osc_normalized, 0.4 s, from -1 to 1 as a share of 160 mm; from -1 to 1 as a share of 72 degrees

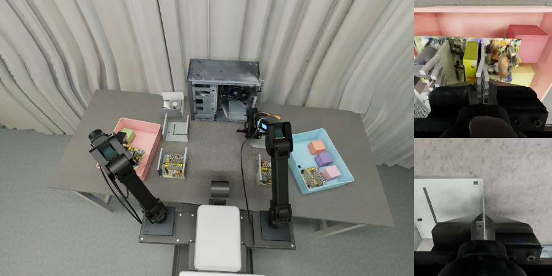R 482 -189 50, 20 -5 -98, 11 99 -3, 3. L 300 484 144, 32 -7 -94, 17 99 -1, 3. Camera -188 37 1146, 51 2 -86, 4 -100 0

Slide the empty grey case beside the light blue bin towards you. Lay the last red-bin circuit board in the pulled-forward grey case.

[-0.293, 0.514, -0.004, 0.003, 0.005, 0.044, 1.00, 0.000, 0.000, 0.000, 0.000, 0.000, 0.000, 1.00]
